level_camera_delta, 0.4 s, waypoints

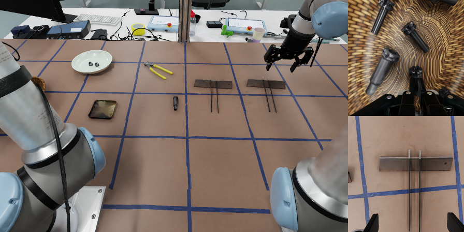R 417 448 626, 1 99 12, 99 0 -11, 89. L -638 570 531, 0 100 0, 94 0 33, 8. Camera 591, 1 76 65, 100 -1 0

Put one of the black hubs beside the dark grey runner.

R500500500 L524415501500500500498
